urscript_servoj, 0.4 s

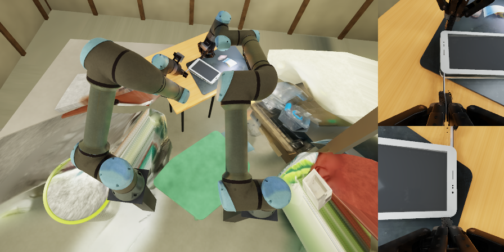R joints 98 -28 43 -109 -73 40, 831 30 30, 2 30 -95, 51 82 27, 0. L joints 67 -52 110 -186 -95 -172, 693 130 28, 52 -33 -79, -53 -85 0, 3. Camera -190 20 1045, 46 3 -89, 11 -99 2
servoj([1.7153, -0.4960, 0.7421, -1.8948, -1.2787, 0.7048]) # right
rq_move(254) # right
servoj([1.1735, -0.9077, 1.9275, -3.2546, -1.6657, -3.0055]) # left
rq_move(246) # left

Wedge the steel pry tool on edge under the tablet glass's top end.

servoj([1.7153, -0.4960, 0.7449, -1.8948, -1.2787, 0.7050]) # right
servoj([1.1728, -0.9011, 1.9138, -3.2479, -1.6654, -3.0059]) # left
rq_move(255) # left
